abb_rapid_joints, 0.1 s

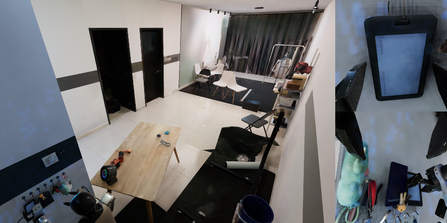R joints -24 1 4 15 13 -18 28, 375 -28 167, 77 55 32, -59 81 3, 80. L joints -56 12 10 51 7 -16 0, 507 158 196, 98 -2 22, 2 -99 -17, 80. Camera -707 241 1369, 44 -76 -47, -86 -50 0
T_ROB_R: MoveAbsJ [-23.6,1.0,3.5,15.3,13.4,-17.9,27.8], vmax, fine, tool0;
T_ROB_R: g_MoveTo 79.6;
T_ROB_L: MoveAbsJ [-56.2,12.4,10.3,50.6,7.2,-15.5,0.3], vmax, fine, tool0;
T_ROB_L: g_MoveTo 79.6;

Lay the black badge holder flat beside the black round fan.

T_ROB_L: MoveAbsJ [-56.0,12.1,10.1,49.9,7.1,-15.0,0.1], vmax, fine, tool0;
